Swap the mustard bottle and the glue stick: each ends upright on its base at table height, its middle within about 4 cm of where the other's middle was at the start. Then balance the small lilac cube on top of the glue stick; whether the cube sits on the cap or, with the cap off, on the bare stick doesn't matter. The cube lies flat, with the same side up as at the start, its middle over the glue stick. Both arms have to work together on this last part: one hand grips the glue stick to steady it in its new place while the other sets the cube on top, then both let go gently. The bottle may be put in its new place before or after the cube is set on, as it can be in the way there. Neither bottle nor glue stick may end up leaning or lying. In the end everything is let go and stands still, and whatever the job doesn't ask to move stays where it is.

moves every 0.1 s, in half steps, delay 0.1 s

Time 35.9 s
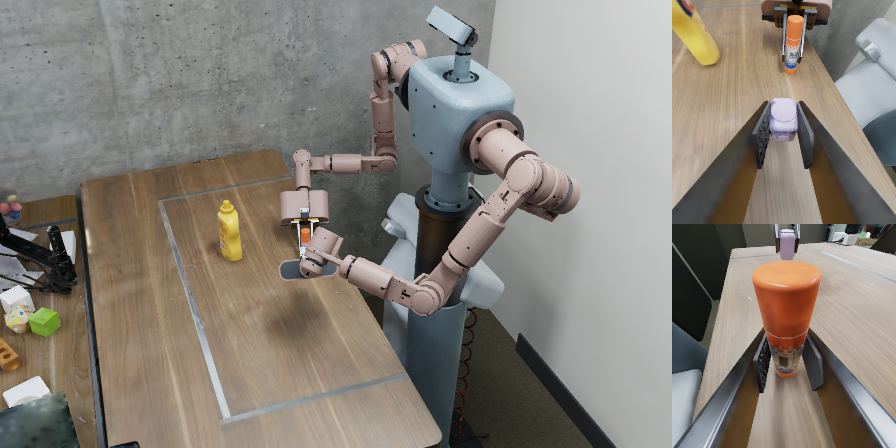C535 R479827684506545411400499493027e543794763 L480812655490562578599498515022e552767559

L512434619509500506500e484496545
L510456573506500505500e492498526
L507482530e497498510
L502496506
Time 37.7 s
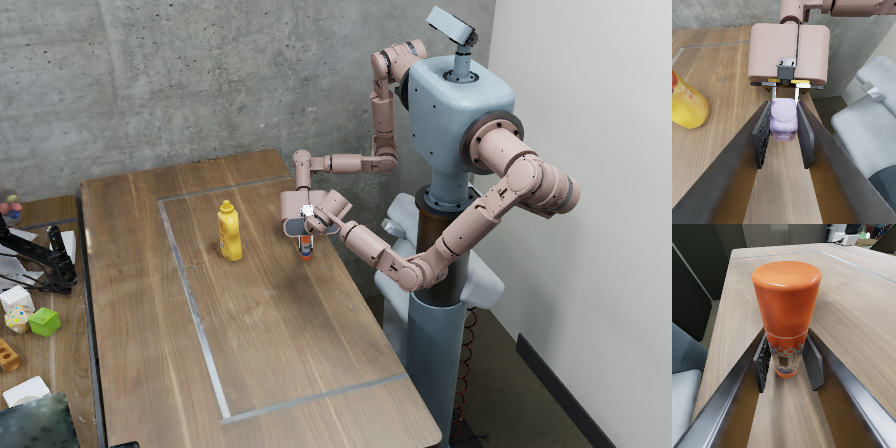C535 R479827684506545411400499493027e543794763 L480804684488557581599500515022e547765576

L496504525
L496508528
L497506522
L500506510
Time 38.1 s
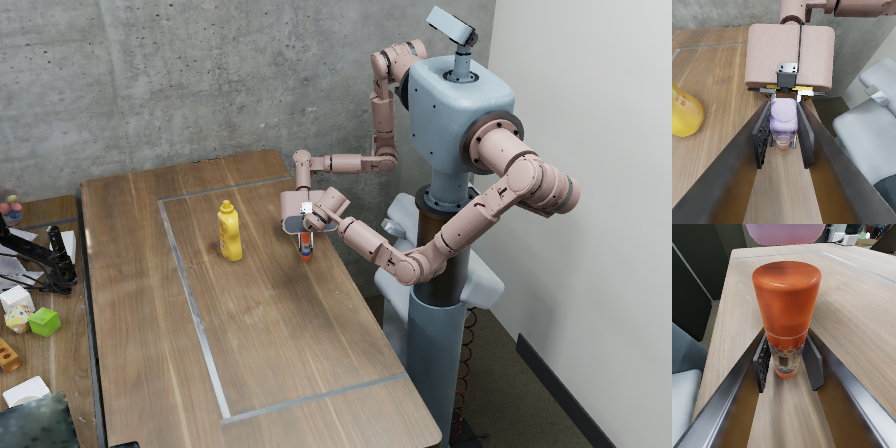C535 R479827684506545411400499493027e543794763 L479805688488557581599500515022e546764580

L500510503
L501512502
L501510502
L500506500
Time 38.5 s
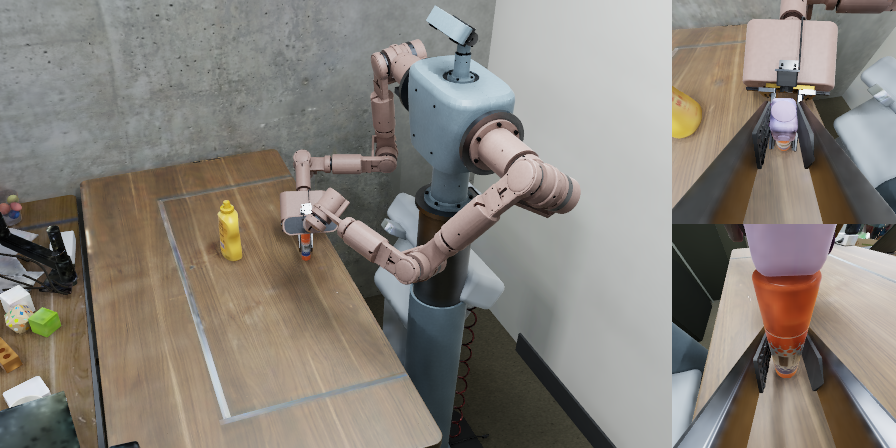C535 R479827684506545411400499493027e543794763 L479807689487557581599501515022e546764581

L500506500
L500504500500500500517
L502504499500500500518
L502502499500500500507
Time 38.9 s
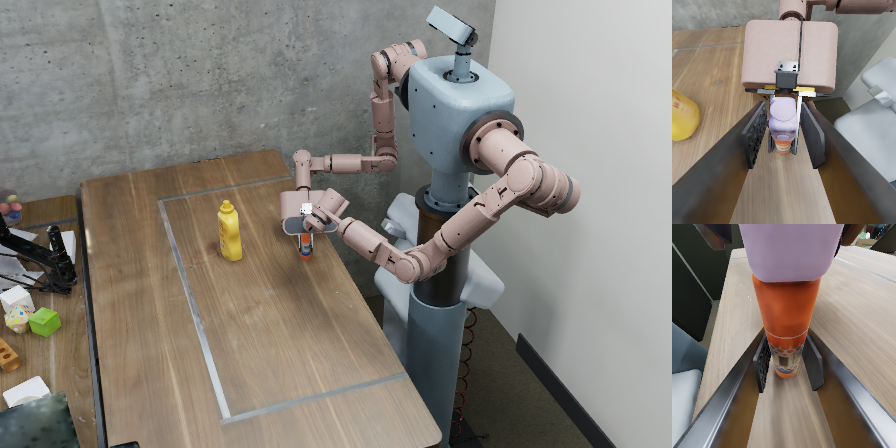C535 R479827684506545411400499493027e543794763 L479807690488557581599500515039e546764581

L500500500
hold
hold
L501496494
L502492489
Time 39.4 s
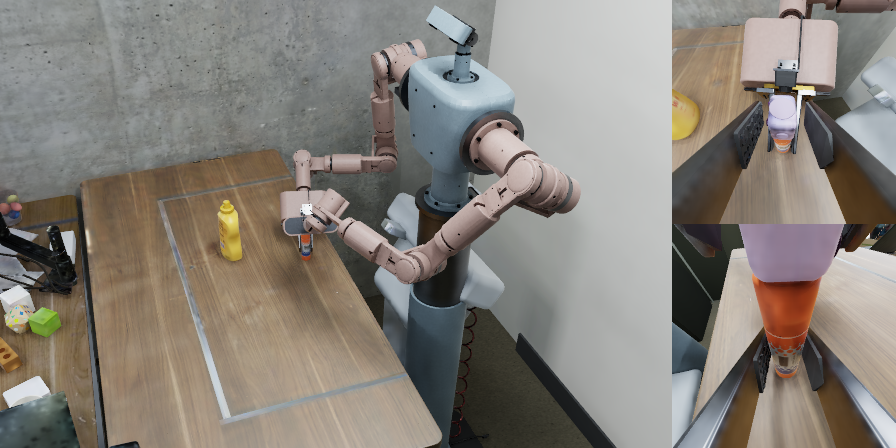C535 R479827684506545411400499493027e543794763 L479807689488557581599500514039e547765581

R500502500500500500514 L502490486
L501490484
R500500500500500500521 L501490484
R500500500500500500515 L502490483
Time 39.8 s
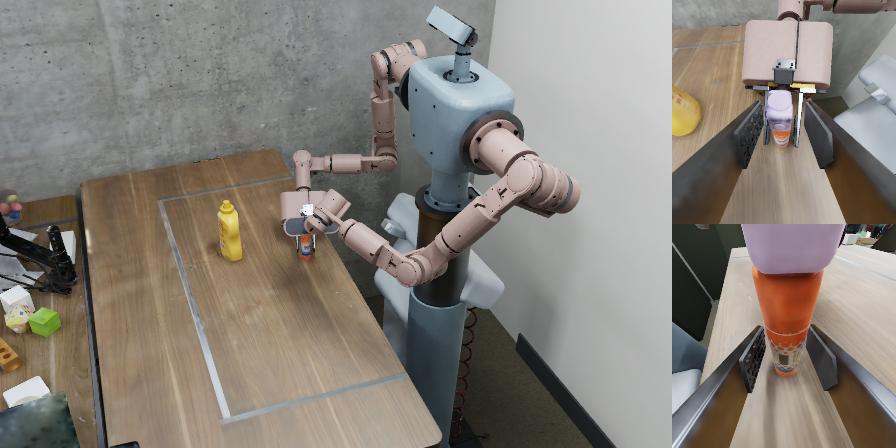C535 R479827684506546411400499493050e544794763 L480806686488557581599500514039e547765578

R500494510500500500510 L504488482500500500509
R499488518500500500506 L502486479500500500509
R498486521500500500508 L500484477500500500511
R497484522500500500506 L503484478500500500509
